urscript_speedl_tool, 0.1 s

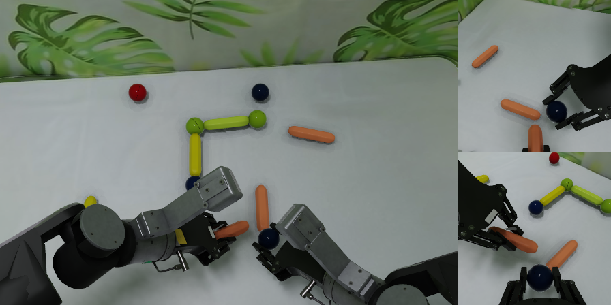R 65 763 201, -58 61 54, 68 -1 74, 35. L -9 759 210, 60 76 26, 41 0 -91, 21. Camera 830, 0 91 42, 100 0 0

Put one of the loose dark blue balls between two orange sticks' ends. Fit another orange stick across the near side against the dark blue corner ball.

speedl(in_tool([-0.059, 0.016, 0.053, -0.02, 0.00, 0.02]), a=5) # right
rq_move(153) # right
speedl(in_tool([-0.005, 0.010, 0.001, -0.14, -0.05, 0.17]), a=5) # left
rq_move(201) # left
